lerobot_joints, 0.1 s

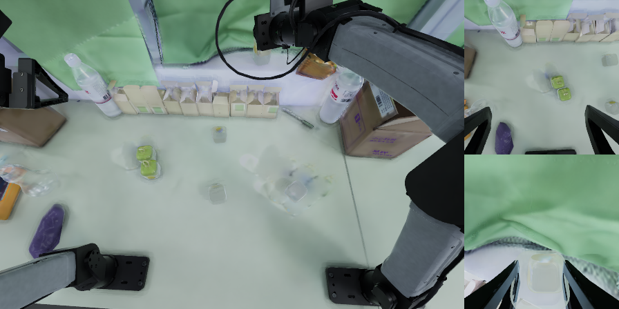R joints 26 120 111 -21 4 3, 553 -49 242, 80 32 -51, 37 -93 0, 45. L joints 12 76 97 -84 7 11, 270 350 303, 47 -2 -88, -1 -100 2, 98. Camera 51 1 548, 45 4 -89, 5 -100 -2
{"right_j1.pos": 26.3, "right_j2.pos": 119.9, "right_j3.pos": 110.8, "right_j4.pos": -21.5, "right_j5.pos": 4.1, "right_j6.pos": 2.7, "right_grip.pos": 46, "left_j1.pos": 12.5, "left_j2.pos": 75.8, "left_j3.pos": 97.2, "left_j4.pos": -84.0, "left_j5.pos": 7.0, "left_j6.pos": 11.2, "left_grip.pos": 100}

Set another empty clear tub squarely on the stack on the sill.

{"right_j1.pos": 25.9, "right_j2.pos": 121.4, "right_j3.pos": 112.2, "right_j4.pos": -20.4, "right_j5.pos": 4.7, "right_j6.pos": 2.7, "right_grip.pos": 35, "left_j1.pos": 12.5, "left_j2.pos": 75.8, "left_j3.pos": 97.2, "left_j4.pos": -84.0, "left_j5.pos": 7.0, "left_j6.pos": 11.2, "left_grip.pos": 100}
